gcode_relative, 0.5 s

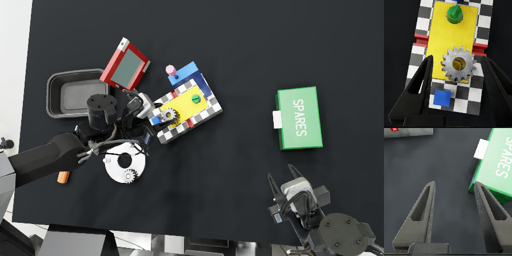R 266 -260 176, 74 35 -58, 43 -90 0, 39. L 407 23 112, 43 -57 -70, -79 -61 1, 48. Camera 299 -196 730, 11 22 -97, 2 -97 -22

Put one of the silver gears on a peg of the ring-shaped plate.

T1 G91 G1 X0.0 Y0.0 Z0.0 A0.0 B0.0 C0.0 S40.2
T2 G91 G1 X-1.4 Y-3.0 Z-21.3 A0.6 B-0.1 C-0.5 S57.9
